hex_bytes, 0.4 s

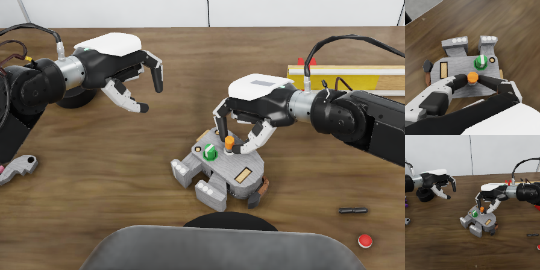R 1 794 469, -49 78 -38, -67 -6 74, 15, tips -5 126 180, -4 158 176, -14 122 115, -33 124 111, -52 127 109. L -133 744 537, 52 81 -25, 53 -8 84, 29, tips 9 118 180, 8 166 176, 17 123 114, 36 124 110, 55 127 108. Camera 864, -5 85 52, 100 6 0

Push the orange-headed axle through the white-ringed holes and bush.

7E38028038248007D1FFF800800800800800800800800800800800800800800800800800800800800800A7F800800800800800800800800800800800800800800800
